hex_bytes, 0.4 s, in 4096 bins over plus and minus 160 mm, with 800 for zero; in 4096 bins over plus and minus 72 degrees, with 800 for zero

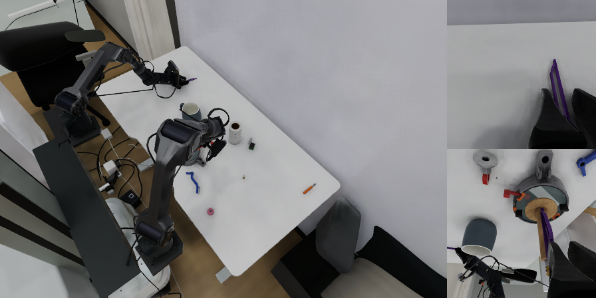R -116 934 644, -42 84 34, -60 2 -80, 15. L -204 1084 1152, 77 49 41, 49 -5 -87, 27. Camera 1095, 0 84 55, 100 0 0

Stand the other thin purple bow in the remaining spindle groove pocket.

800800800800800800D8A7FE8067FC7FF803801D27
